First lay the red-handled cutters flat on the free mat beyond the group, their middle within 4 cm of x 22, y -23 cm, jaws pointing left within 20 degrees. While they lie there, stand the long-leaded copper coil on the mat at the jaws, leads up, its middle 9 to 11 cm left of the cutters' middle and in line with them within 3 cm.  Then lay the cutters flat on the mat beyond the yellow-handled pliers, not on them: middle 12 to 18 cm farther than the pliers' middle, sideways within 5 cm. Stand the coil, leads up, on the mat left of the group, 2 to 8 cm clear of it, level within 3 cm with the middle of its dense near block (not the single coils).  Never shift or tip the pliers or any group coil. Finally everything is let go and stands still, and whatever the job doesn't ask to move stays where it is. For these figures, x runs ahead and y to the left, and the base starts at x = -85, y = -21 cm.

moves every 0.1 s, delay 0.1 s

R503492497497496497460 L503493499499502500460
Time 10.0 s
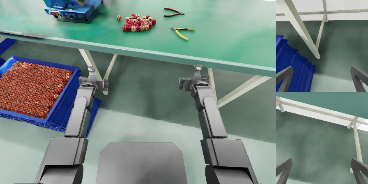C562 R577632346510554583599485497100e581609228 L441636346493555583599515499099e434608229

R505488493494491495460 L507487498498504500460
R512473493495488492460 L512475499498506500462
R516468491494486489473 L513467499499507500483
R513466491494484489489 L513461500500508501500
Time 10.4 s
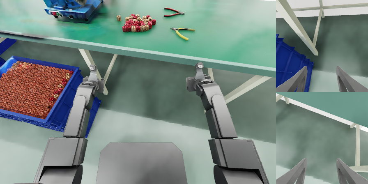C562 R578629343503562579597480512045e588606228 L444634344497561579599515492048e433608230

R512466492494484490500 L515459501499509500500
R513464494494485490500 L516457502499509500500
R512463495495485489500 L515456502500509501500
R512464495495484489500 L516458501500509501500
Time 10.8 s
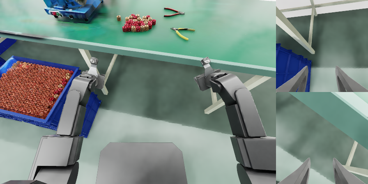C562 R582619338494571570589472536038e604599230 L450623343505567574597514480047e430607232

R512466494494484489500 L515460500499509501500
R514466495494485489500 L516460500499509500500
R513467495494485489500 L516459500499509501500
R514470497494485489500 L517461499499509501500
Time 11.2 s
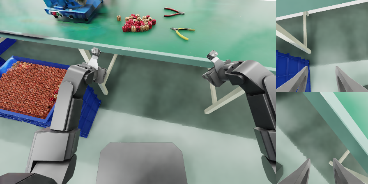C562 R585608334489580559575468558038e617588235 L456611341513572568594513468047e427605238

R515472499493485489500 L519462499499509500500
R517475502492486489500 L520464498499510500500
R521479504492487489500e531449524 L521465499499510501500
R523483506491487489500e530445524 L521467498498509501500e488485528
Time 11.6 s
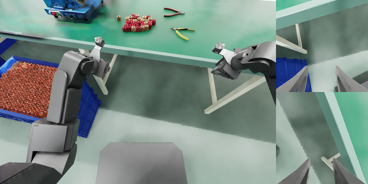C562 R588597333486586548554466577038e627575243 L464600339521577561589511456047e426602247

R528484506490487487500 L523468498498509500500e485482530
R526484511491488489500 L523470497499510503500
R524487512491488490500e510455527 L526472496498510501500
R527488514490489490500e508452529 L529474495498510500500e462456540
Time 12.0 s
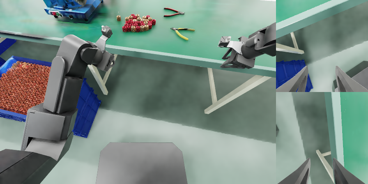C562 R593590335489593535530469590038e634558254 L473591338528581552583507445047e421596258

R533487515490489488500 L521476496499511505500
R530490518490490489500 L525477495498511503500
R526492519490489491500 L532478494497510500500e489458539
R519493521490488492500e487462536 L530479493497511502500e491457537
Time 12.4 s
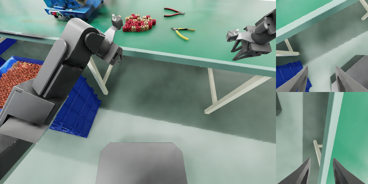C562 R603584340497598522506478597038e634543265 L484583336533584543576503435047e411581272

R518493520491491493500e486462533 L520480496499509504500
R518494514494495492500 L516485497499506501500
R514496512495496494500 L516491496498505500500e500479516
R511497509494493495500 L513492497498504500500e498478515
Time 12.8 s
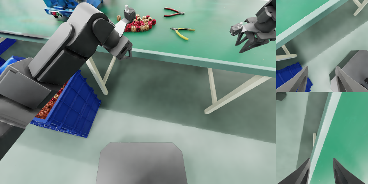C562 R608582346503599512490488599038e630529276 L491578334535586536569502427047e410569283

R512487510496494494500 L511489499500504501500
R507490509497495494500 L507492499500503500500
R504499505496496496500 L507495498e496481509
R503498505497496497500 L506495499499502500500e494475511
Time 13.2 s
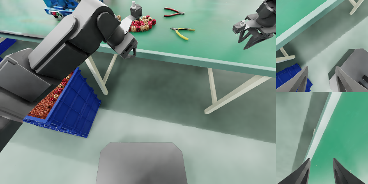C562 R612580349508599507481494598038e626514281 L496576333537587533566500425047e411563287

R506494507498496496500 L501493501500503502500
R504494506498496497500 L503494501
R502495507498496497500e483473512 L505496500499502500500e498481508
R501496505499497497500e487479509 L504496501e497481508
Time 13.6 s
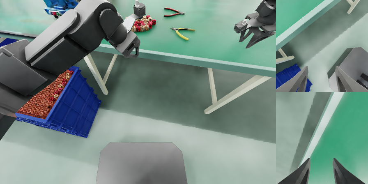C562 R614580350510599504476498597038e622509284 L498574332538587530563499422047e410557290

R505495502499499496500 L498496503
R503499501 L496498504
R503499501 L498499503
R502499501 L498499503
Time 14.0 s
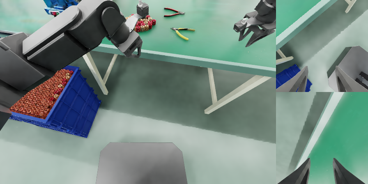C562 R614579351512599504474499597038e620504286 L499574332538588529562500421047e410553292

R503499501 L498499503
R501499502 L498499502
R501499502 L498499501
R500498501
hold
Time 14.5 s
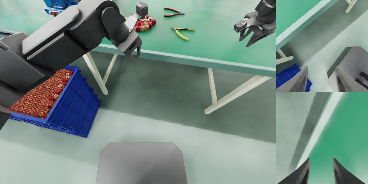C562 R615579351512599503475500597038e619504286 L499574332538588529562500422047e409553292

R499498501
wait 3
B505500502
B510500504
B515500505
B519500505
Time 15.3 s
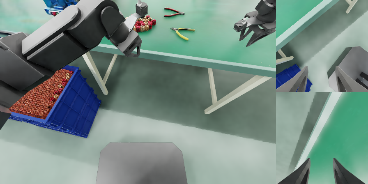C562 R615579352512599504475500597038e619504287 L498574333538588530562500422047e409553292

B521501505
B521501505
B521501505
B521501505
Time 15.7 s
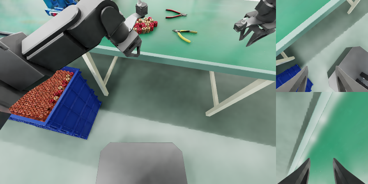C560 R612576356513599504474500597038e617502291 L496571336538588530562500422047e407551296

B521501505
B521501505
B521501505
B520501506
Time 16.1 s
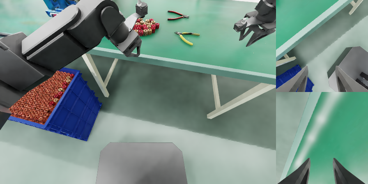C561 R612577355513599504474500597038e617502290 L496572336538588530562500422047e407551296

B520501506
B520501505
B520502505
B521502505
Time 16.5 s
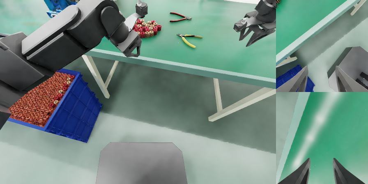C561 R611577354513599504474500596038e617502289 L495572334537588530563500422047e407551292

B521502505
B521501506
B521501506
B521501505
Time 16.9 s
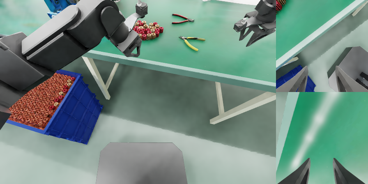C560 R611575352513599504475500597038e616500287 L495570334538588530562500422047e406550293

B521501505
B521501505
B521501505
B521501506
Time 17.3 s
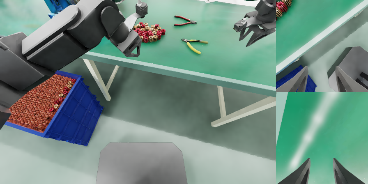C560 R612576350513599504475500597038e616501285 L496571332538588530562500421047e406551292

B521501505
B521501505
B520502505
B520502505
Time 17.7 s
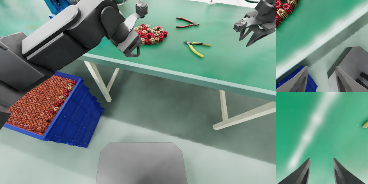C560 R613576355513599504474500597038e618501290 L496571335538588530562500422047e408550295

B520502506
B521501506
B521501506
B521501505
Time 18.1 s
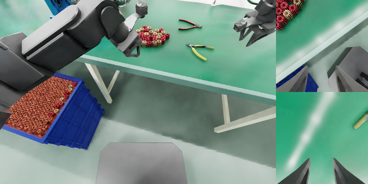C560 R610574358512599504473500596038e616499293 L494569337537588530564500423047e406548294

B521501505
B521501505
B521501505
B521501505
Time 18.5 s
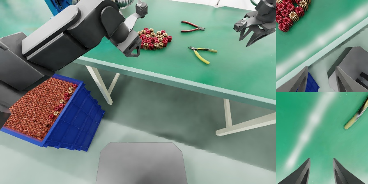C561 R612575350513599503476500597038e616501285 L496570332538588529561500421047e406550293

B521501505
B521501505
B521501505
B520502506
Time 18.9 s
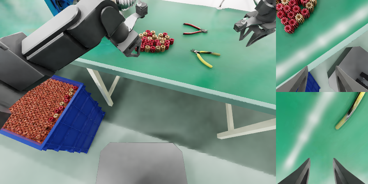C560 R613576350513599503476500597038e617502285 L497571332538588529561500421047e407551293

B520502506
B520502505
B521501505
B521501505
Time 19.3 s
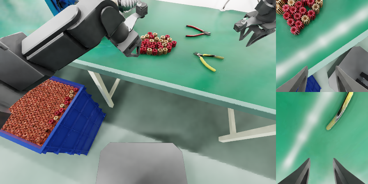C560 R610577358513599504473500596038e616503293 L494572337537588530563500423047e406552296

B521501505
B521501506
B521501506
B521501505
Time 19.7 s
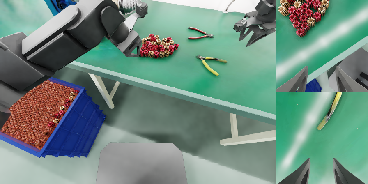C561 R612577354513599504474500597038e617502289 L495572334537588530563500422047e407552293

B521501505
B521501505
B521501505
B521501505
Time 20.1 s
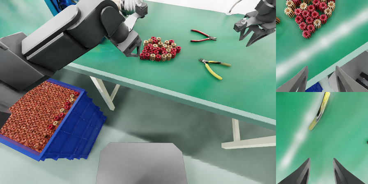C560 R613578353513599504474500597038e618503288 L497573334538588530562500422047e408552294

B521501505
B521501506
B521501506
B520501505
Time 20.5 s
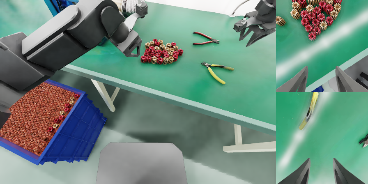C560 R610579358513599504473500596038e616505293 L494574337537588530563500422047e406554296

B520502505
B520502505
B521501505
B521501506
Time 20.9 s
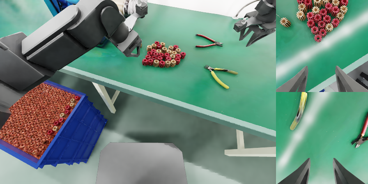C561 R609575351513599503475500597038e613500286 L492570333538588529561500421047e403549294

B521501506
B521501505
B521501505
B521501505
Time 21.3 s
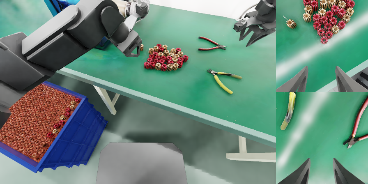C561 R605577354513599504474500597038e610503289 L489572334538588530562500422047e400552294

B521501505
B521501505
B521501505
B521501506
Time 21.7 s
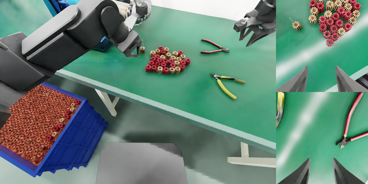C561 R613574354513599504474500597038e618500289 L497570334538588530562500422047e408549293

B521501506
B521501505
B521501505
B521501505
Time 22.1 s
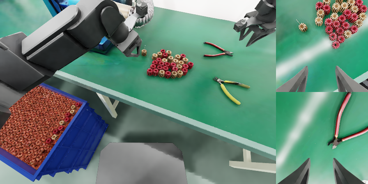C560 R612577352513599504474500597038e617502287 L496572333538588530563500422047e407551292

B521501505
B521502505
B521502505
B521502506
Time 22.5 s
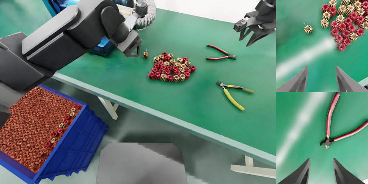C560 R612576351513599504474500597038e617501286 L496571332537588530563500422047e407550291

B516501504
B511501503
B506500501
hold
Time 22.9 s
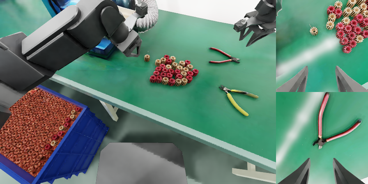C560 R615577355513599504474500596038e620502290 L498572335537588530563500422047e410552294

hold
hold
R499504499 L504506505503497498500
R497508498 L507511509505494495500
R494516496 L511522509505493493500e504509498
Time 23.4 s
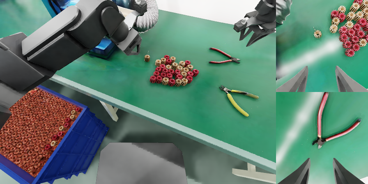C560 R612576354513599504475499597038e616502289 L495571338539585536565502424047e406552294

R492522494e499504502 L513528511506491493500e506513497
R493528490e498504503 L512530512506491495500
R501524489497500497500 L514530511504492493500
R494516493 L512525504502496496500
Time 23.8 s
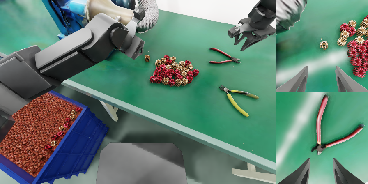C560 R610582353513599505476499597038e616503289 L499578344542575551575503434047e408557293

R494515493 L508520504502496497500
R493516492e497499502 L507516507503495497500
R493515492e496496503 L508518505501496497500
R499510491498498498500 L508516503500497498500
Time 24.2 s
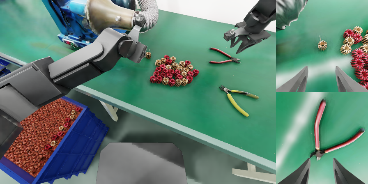C560 R609586352512599504477499597038e615504290 L502583347543569558579502439047e411563291

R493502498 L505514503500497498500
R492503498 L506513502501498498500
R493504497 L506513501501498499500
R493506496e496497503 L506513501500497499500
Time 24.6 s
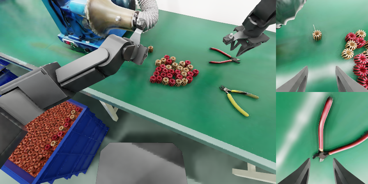C560 R609588352514599504477499597038e615503290 L503586349543565562581502442047e413566290

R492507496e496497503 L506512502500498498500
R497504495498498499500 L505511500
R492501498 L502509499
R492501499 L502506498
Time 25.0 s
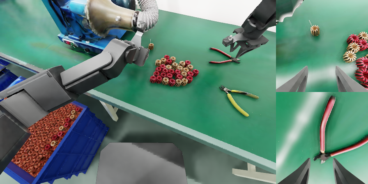C560 R610589351513599504478499597038e614503290 L504588350543563564583501444047e415568290

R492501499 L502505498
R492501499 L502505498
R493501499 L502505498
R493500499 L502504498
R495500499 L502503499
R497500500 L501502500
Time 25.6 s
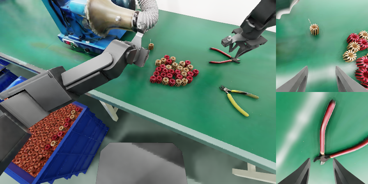C560 R608590351513599503476500597038e614503291 L505589350543564564583500444047e415569290

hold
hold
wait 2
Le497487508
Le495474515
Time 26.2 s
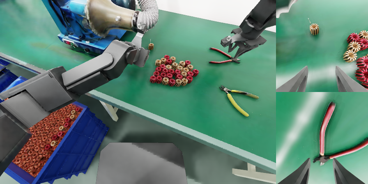C560 R608590351513599503476500597038e614503291 L505590350543564564583499444047e415568290

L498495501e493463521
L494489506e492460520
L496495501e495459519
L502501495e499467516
